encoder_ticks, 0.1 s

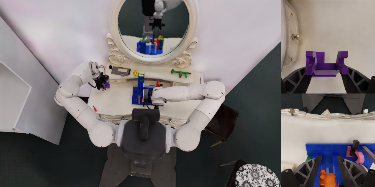R joints 18 -53 -31 -127 -17 3 65, 333 -76 108, 26 0 -97, 0 100 0, 35. L joints -25 -40 56 -73 -44 1 -60, 457 331 87, -2 -24 -97, -100 0 2, 45. Camera -199 12 1242, 47 2 -88, 6 -100 1
2253,1448,1692,599,1855,2084,2785,35,1765,1597,2683,1213,1553,2057,1361,45

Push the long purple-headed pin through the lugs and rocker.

2267,1480,1679,586,1840,2066,2781,35,1724,1615,2692,1167,1576,2076,1363,0
